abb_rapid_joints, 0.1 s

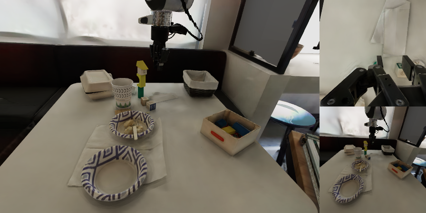R joints -13 41 -6 -81 7 122 -81, 692 -209 146, 0 4 -100, -86 50 2, 36. Camera 322 419 366, 42 -75 -51, -86 -51 6
MoveAbsJ [-12.6,41.3,-6.2,-81.4,7.3,122.1,-81.2], vmax, fine, tool0;
g_MoveTo 36.0;

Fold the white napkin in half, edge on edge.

MoveAbsJ [-10.6,32.9,-7.8,-96.1,5.4,128.6,-79.7], vmax, fine, tool0;
g_MoveTo 35.4;
